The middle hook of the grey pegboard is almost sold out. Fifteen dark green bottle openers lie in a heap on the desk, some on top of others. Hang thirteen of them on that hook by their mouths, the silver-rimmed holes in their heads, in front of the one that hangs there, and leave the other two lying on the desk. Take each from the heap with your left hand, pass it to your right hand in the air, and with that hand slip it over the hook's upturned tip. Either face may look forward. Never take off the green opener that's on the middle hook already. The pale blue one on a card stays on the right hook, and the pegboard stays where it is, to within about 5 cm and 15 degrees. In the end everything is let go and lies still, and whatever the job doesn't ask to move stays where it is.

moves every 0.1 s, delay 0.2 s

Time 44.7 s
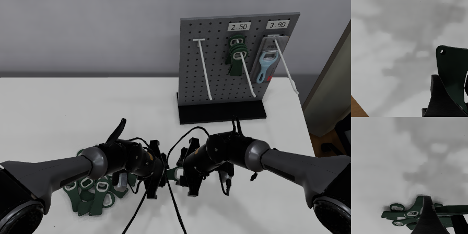C558 R506680321459591504498503400046 L497684321536592515503483599031

R497497502501500501488
R498497501501500501488
R500496501 L498498501501500500540
R502495501 L494497501501501500540
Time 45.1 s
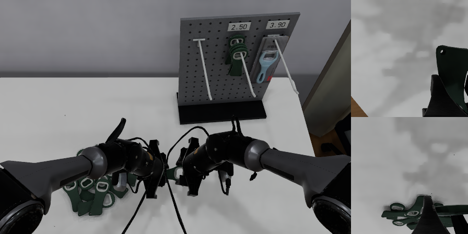C558 R506680321459591504498503400045 L497684321535592515503483599031

R514488499501498500490 L482493497502507503540
R527481498502496498490 L470492491502514506539
R540473499509483493490 L459493482504530513525
R548469501517472488490 L453496475506543520510
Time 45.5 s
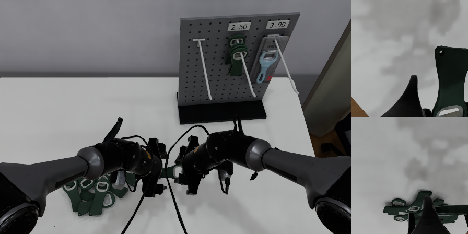C558 R505678322457590505498504400045 L496682322536592517504480598074

R549464507527458481490 L449499471507555524500
R547461512534450476490 L448500471507560526500
R548458515536447471490 L445499472505562527500
R549454517537447468490 L443498474504561528500
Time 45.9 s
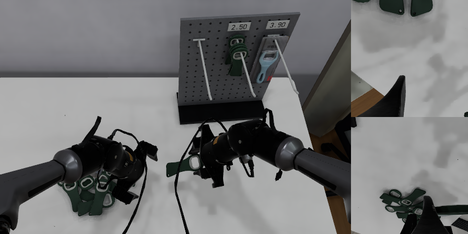C558 R517664323463592512531524408045 L481678317525596512553476581099

R552449519536449464490 L440497477501560528500
R553444520537451461490 L439496479499558528500
R555440520535456458490 L449504486498547524500
R556437520534460456490 L460512493498536519500
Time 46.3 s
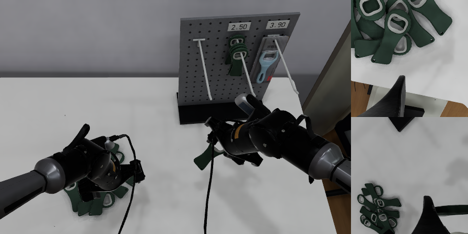C558 R529651327477593530578536449045 L466676312507599509593491534099

R545448522527473464490 L476519498498520511500
R534460525520483474490 L488521501498509505500
R519479521511493486490 L494517499498503503500
R511492516505499494490 L495511497497501502500
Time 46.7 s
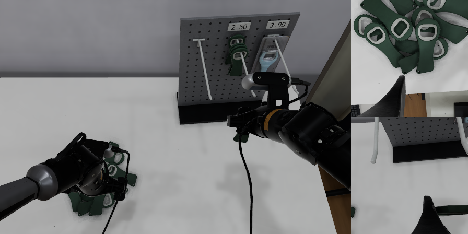C558 R546630335495581559600504504045 L453678310489599510599512489099

R506499510502501497490 L494506495497500502500
R505502507 L494505495497500502500
R506502505 L495505495497500502500
R506501504 L495505495497500502500
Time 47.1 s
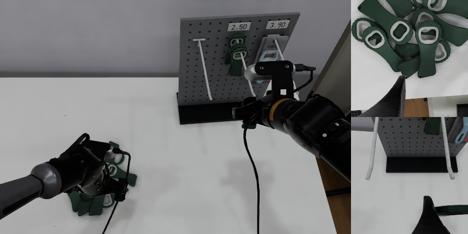C558 R548627339497577563600498507045 L453680311489599510598512488099

R506501504 L495505495497500502500
R505501503 L495505495497500502500
R503501502 L497503496
R501501501 L498502498
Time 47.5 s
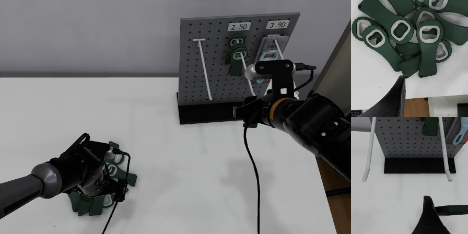C558 R549627339499577564600496507045 L453681311489599509598512487099

hold
hold
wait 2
R500502503498499500490 L498506500501499500460
R499503506497499500490 L498513500501499500460
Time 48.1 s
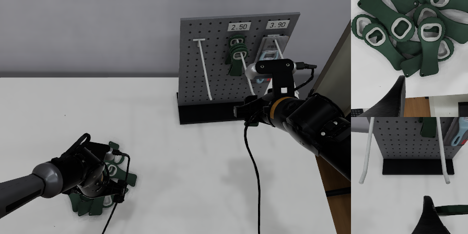C558 R550627340499576564600495507045 L452682310488599508598513487099

R498503512496499500490 L496524499502499500462
R496501515496499501490 L496532499502499499482
R497500516497500501490 L495536499502499499494
R497501515 L495536499
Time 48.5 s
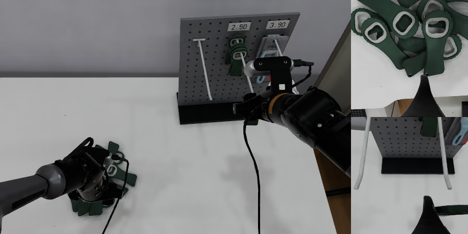C558 R550628343499578562600495507045 L450687308486599506598515487051

R498502514 L497532501
R498502514500500500490 L498528502
R497502514501499500490 L500521503501499498500
R496501514502499501490 L501516502
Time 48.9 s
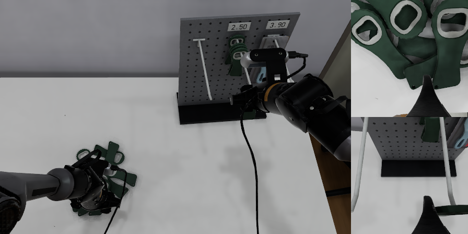C558 R549630348500580560600495507045 L448699307485599506598515487048

R497498511 L501509502
R498497507 L502505501501498499500
R498496504 L502502501
R497495502 L502502501
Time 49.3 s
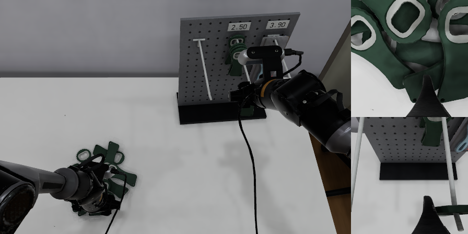C558 R549632352500579561600495507045 L447703307486599506598515487048

R497495501 L502502501
R497495501 L502502501
R497495501 L502502501
R498496501 L502502501
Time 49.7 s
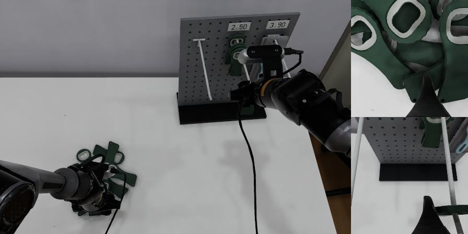C558 R549631352500579561600495507045 L447704307486599506598515488048

R499498500 L502502500
L502502500
L502502501
L502502500
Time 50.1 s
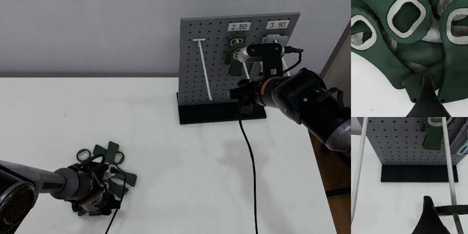C558 R548631353499579562600496507045 L447704307486599506598515488048

R498499512501500500490 L502502500500500499473
R497499524 L502501500500500499473
R496499542503500500490 L500496498499500500485
R495501554503500500490 L499490496498501501489
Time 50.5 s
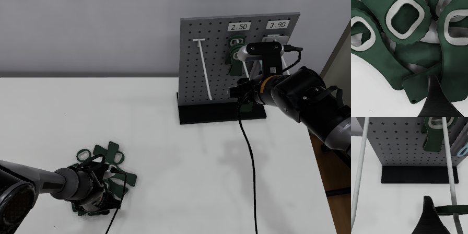C558 R548630355499578562600496507045 L447704307486599507598514488035

R496502555 L504476498499505501489
R496502551502500500490 L509461501500509500489
R498503535501500500514 L525452509506521497490
R499503522500500500514 L540449516511532495490
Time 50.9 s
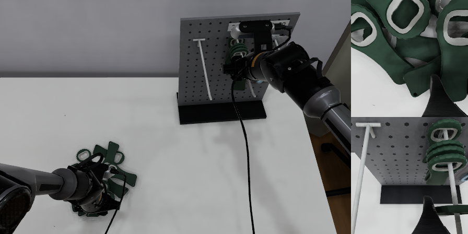C558 R546630372498576565600496507045 L447701306485599505598515485032

R501501507499501499510 L551452518515541494490
R502499498 L556454517517544494490
R503493482498501499510 L557455511517544494490
R503486470499501500510 L556454506518543495490
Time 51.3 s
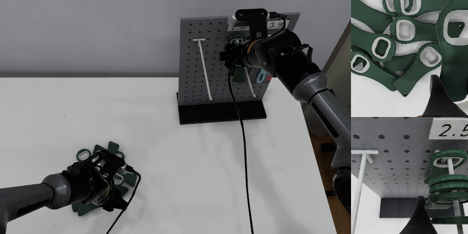C558 R545630380498575566600497507058 L459687310494598518588514454032

R505484449500501500505 L554454502518541495490
R506486435 L552453500518538494490
R506492425500502501500 L541461499515528494490
R506496421500503502500 L532467499512520495490
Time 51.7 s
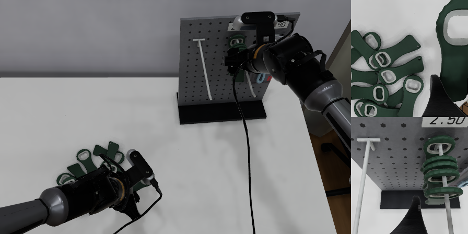C558 R547626370498575566600496506068 L475676310509594532558521421032

R497509426492510512500 L520477501507510495490
R488520433485516522500 L513483503505505496490
R473532442473526533500 L509486504504502496490
R461539446463533540500 L508487504503501496490
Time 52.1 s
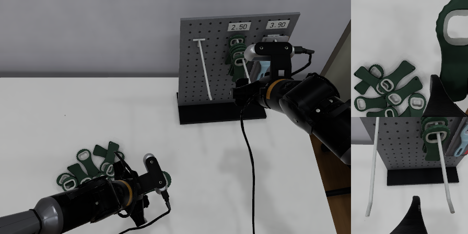C558 R547624346496577564600504501068 L483670309518591537541527413032

R454537447457538541500 L508487504503501496490
R451534446453539539500 L508487504503501496490
R450526446452538533500 L507489503503501496490
R448518447452536530500 L505493502
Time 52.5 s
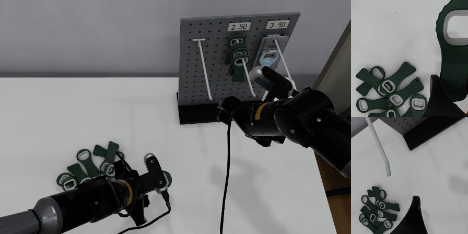C558 R534633329478590537583538458068 L483669310519590538541528413032

R454516459462527521500 L503496501
R460517471471518514500
R474516484484508506500
R486515492493502501500
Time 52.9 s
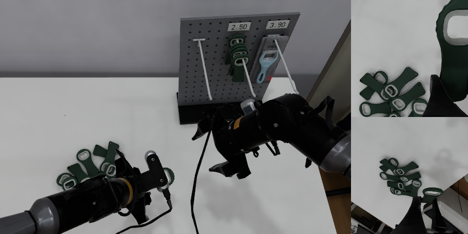C558 R517638315457590507547529417068 L485666311522589540541529413032

R493509496
R497506497
R499505496
R499505496
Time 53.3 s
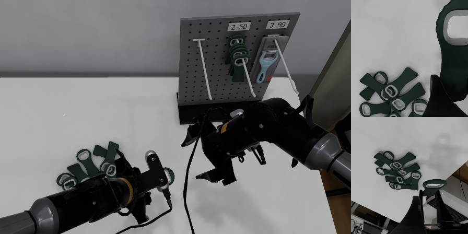C558 R513641314454589502543524413068 L485666310522589540541529413032

R499505496
R500504496
R500503497
R501502497
R501502498
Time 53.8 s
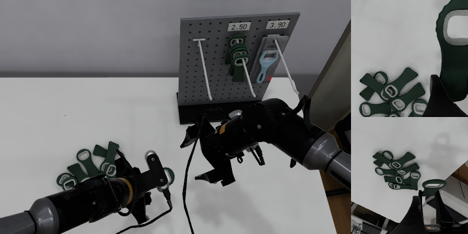C558 R512641313454589501543524413068 L485666310522589540541529413032

R501502498
R501502498
R501501499
hold
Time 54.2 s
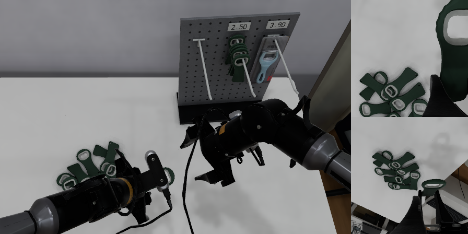C558 R512642313454589501543523413068 L485666310522589540541529413032

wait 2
R493508500501501500491
R485516501501501501491
R473529502502502502495
R465537503503502502500
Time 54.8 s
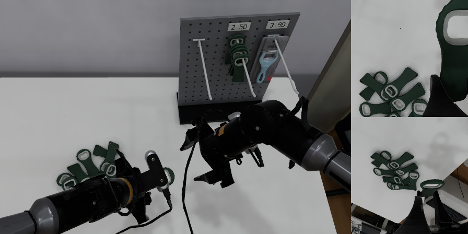C558 R511643312455589501543523413062 L485666310522589540541529413032

R465538501503502502500
R468535500502502502500
R477525500
R484517500501501501500
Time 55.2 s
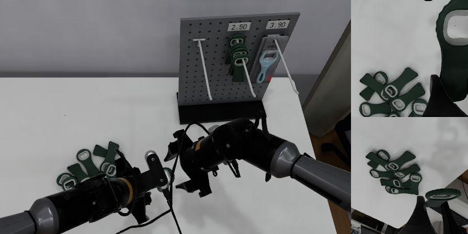C558 R501656312454589502543524413059 L485666310522589540541529413032

R492507501
R496502502
R498499502
R498499502
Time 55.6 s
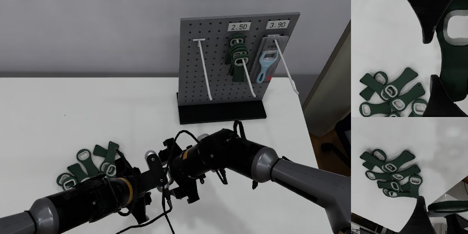C558 R497662311455589502542523412059 L485666310522589540541529413032

R498499502501500501473
R498499502501500501473
R500498502500500500487 L497499498499499501540
R501498501500500500488 L494498496499499501540
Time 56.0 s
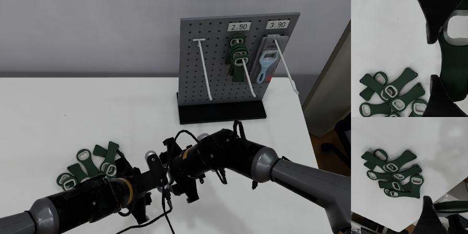C558 R497662311454589502542524412046 L485666310522589540540529413032

R511492503500499500488 L480498493498499504540
R521486505500498499488 L466499491496498507537
R537477512509490495490 L446510491490497515523
R549471518517483492490 L431522493485496521509
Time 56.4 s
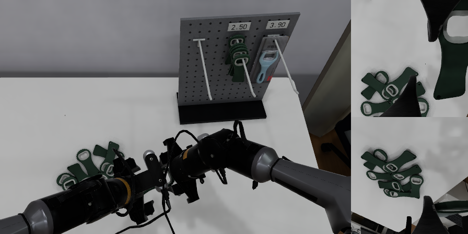C558 R498661311454589502542524412045 L483664310523589540541529413083

R558466526529471484490 L423530491478496524500
R562464533538463477490 L421534488473496523500
R565461535541460470490 L435538489475497518500
R567458535542460466490 L450537493479498513500
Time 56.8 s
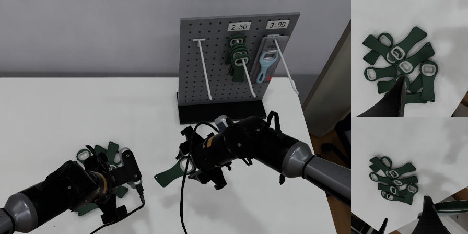C558 R512653317461592511561534429045 L463669309503596527540524412099

R568454532539463463490 L471532498488500507500
R568451530536466461490 L484527501494501504500
R561452529531473463490 L493517501497500502500
R554455529528478466490 L494511497497500502500
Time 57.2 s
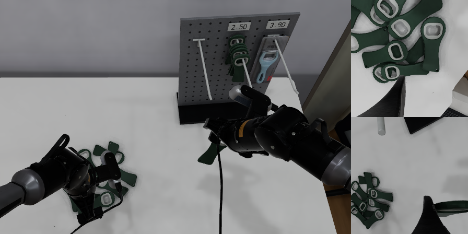C558 R533641327482590540594528479045 L448679309490599508540512409099

R536467527520487477490 L494508493496500503500
R521477525513493487490 L493507493496500503500
R509485518508497495490 L493506493497500503500
R503489513505499498490 L494506493497500502500
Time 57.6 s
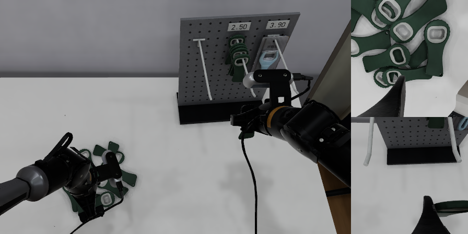C558 R548630336498580560600499505045 L449681310490599509540512409099

R501492509504500499490 L495505493497500502500
R502492508503500499490 L496504495
R502491507503500500490 L498502497
R502491506503500500490 L499501499
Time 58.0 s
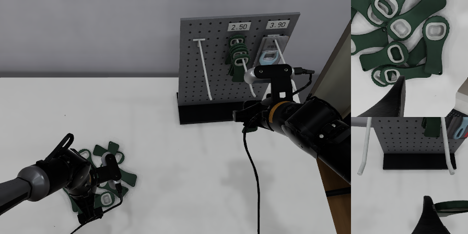C558 R549629338499578562600496507045 L448682309489599507539511409099

R502492506503500500490
R501492505503500500490
R501493505
R501495503
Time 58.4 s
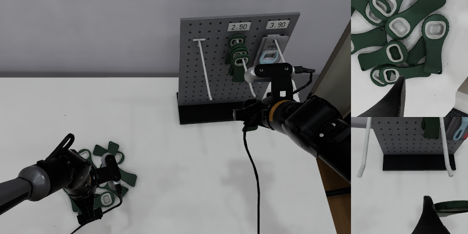C558 R549628339499578563600496506045 L447683309489599506539510408099

R501497502
hold
hold
hold
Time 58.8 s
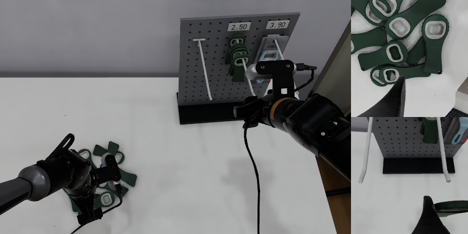C558 R550627340499577564600496506045 L447683309489599506539510408099

hold
R499501503 L499506502501499500460
R499501507 L498513504501499500460
R498502512500499500490 L496524505501500500463
R498503516 L496532508502501500482
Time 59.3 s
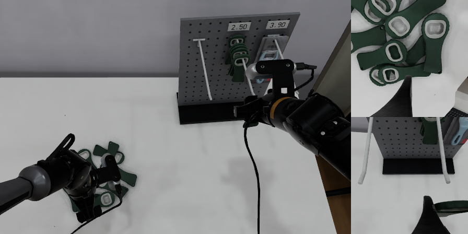C558 R550627340499577564600496506045 L447684308488599506539510409076

R497504516 L496536507502501500494
R496505515500500501490 L497536506
R496505514 L498532504
R497506514501500501490 L498528503
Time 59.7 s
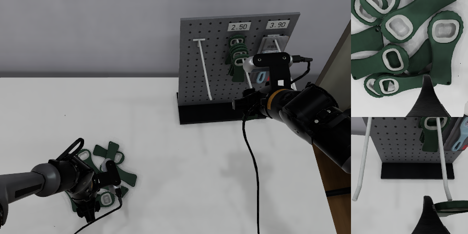C558 R549628346500576565600495507045 L445694309487599506539510409049

R498505513 L499521502500500499500
R498505512502500501490 L499515501
R498503509 L500509500
R499502506 L501505501
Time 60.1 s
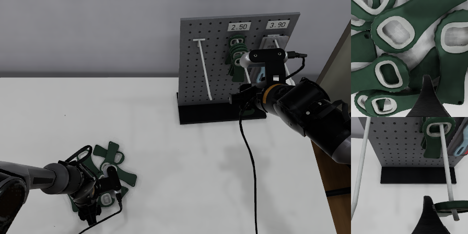C558 R549630350499576565600495507045 L443703310487599505539510408049

R499501503 L501502501
hold
hold
hold
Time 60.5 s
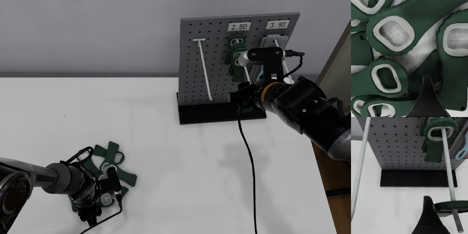C558 R548630352499575566600495507045 L443705310487599505539510409049

hold
R498500511 L501500500500500500468
R497499522501500501490 L501500500500500500468
R496499538502500501490 L500494498499500500481
R494500549502499501490 L499488497498500501487
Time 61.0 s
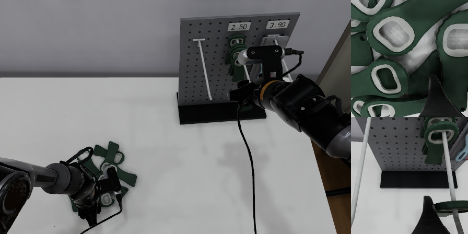C558 R548630355499575567600495507045 L443705310487599505539510409033

R494501549502499501490 L504474499500501500487
R495502545 L509461501502500500487
R496502530501500501514 L525455509508500496490
R498502518500500501514 L539453515513501493490
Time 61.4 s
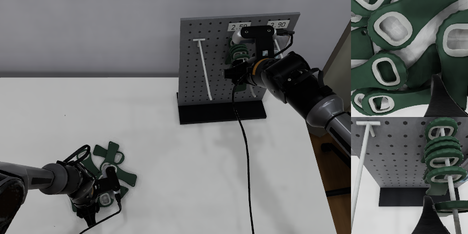C558 R547631371499573569600496507045 L443701309487599505540510409030

R500500504499500500510 L551456517516502490490
R501497496 L557459516517502488490
R501491479498500500510 L558460510516501487490
R502485465498501500510 L557460506515501486490
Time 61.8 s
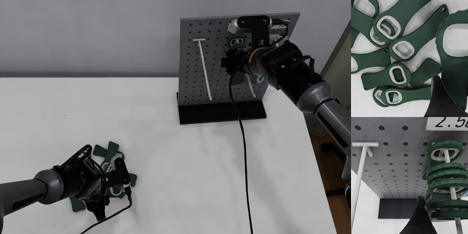C558 R546631377498572570600496507058 L455688312494598518538519410030

R505484444497501501505 L556458501513502485490
R506487430497501501500 L556457498513503483490
R505496422494503503500 L550460495511503484490
R503503421492505505500 L544463494509503485490
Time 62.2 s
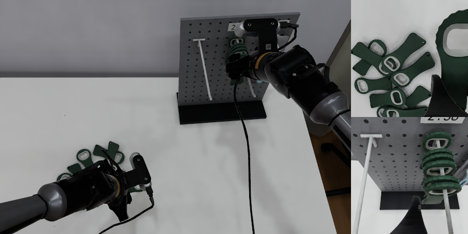C558 R547626369498572570600496506068 L470679312505595530540525412030

R491516429484512517500 L530473497506502489490
R479526437477519527500 L519480500504502493490
R465534444468528536500 L512486503503501495490
R455539446461533541500 L510488503503501496490
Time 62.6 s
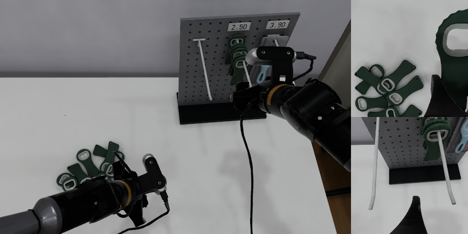C558 R546625343495577563600508498068 L483670309519591537541527413030

R451536446457536539500 L509488503503501497490
R449533445454536537500 L509488503503501497490
R448526445453535531500 L508489504503501497490
R448519446453533528500 L506491503502500497490
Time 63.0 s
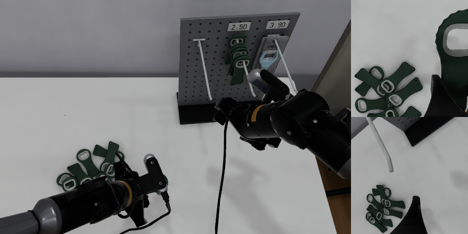C558 R531634328476590536579540454068 L484669309520591538541528413030

R455518457463524520500 L503495502
R461517469473516513500 L502497501
R474516481485507506500
R486515490493501501500
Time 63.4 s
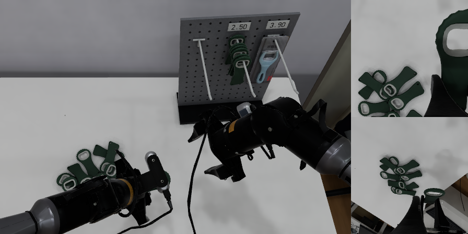C558 R517638315457590509548531418068 L485667310522589539541528413030

R493509494497499500500
R497506494497499499500
R498505493
R499504493
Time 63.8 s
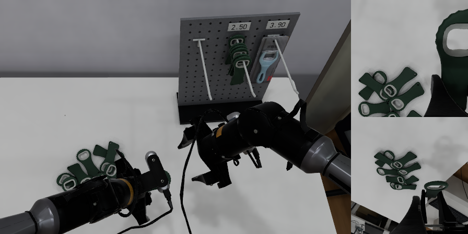C558 R511642313454589503542525413068 L485666310522589540541528413030

R499503493
R499503493
R499503494
R500503495
R500502496
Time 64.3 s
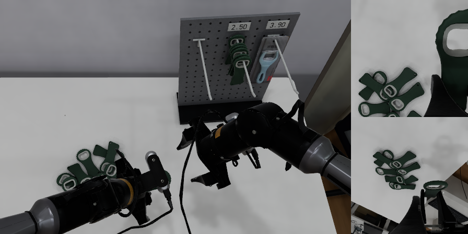C558 R510642312454589503542524413068 L485666310522589540541528413030

R501502497
R501502498
hold
hold
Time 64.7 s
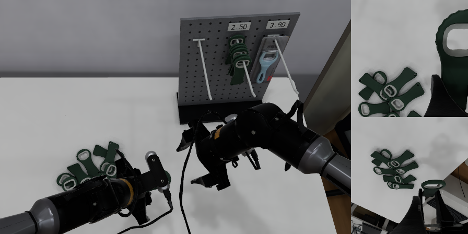C558 R510643311454589501543523413068 L485666310522589540541528413030

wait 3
R492507501501501501490
R484515502501501501490
R472528502502501502495
R464536502503502502500
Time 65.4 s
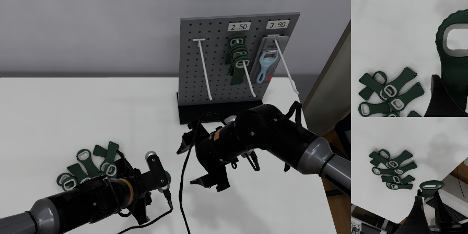C558 R509644311455589500543522413061 L485666310522589540541528413030

R464537500502501502500
R467534499
R477524500
R484515501502500501500
